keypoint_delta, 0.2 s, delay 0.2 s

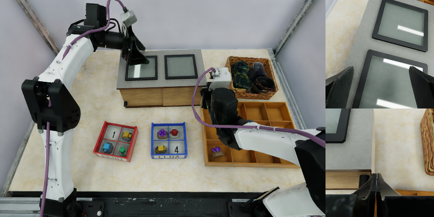R 161 590 418, -2 27 96, 100 0 2, 0. L -81 508 540, 93 32 17, 23 -17 -96, 86. Camera 709, -2 87 50, 100 2 0

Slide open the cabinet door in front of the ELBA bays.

R439501496509501500509501499 L499495500501500497499499506
